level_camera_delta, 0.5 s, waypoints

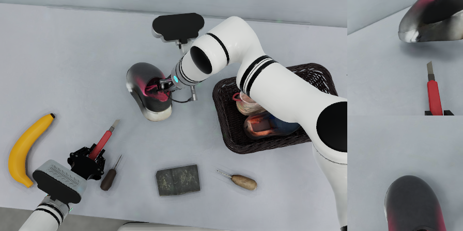R -31 762 270, -27 95 14, 95 23 22, 9. L -212 816 124, 24 66 71, 84 23 -50, 19. Camera 879, -2 97 26, 100 3 0

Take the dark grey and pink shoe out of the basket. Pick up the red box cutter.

R495491497485568505491 L519482493510511514481
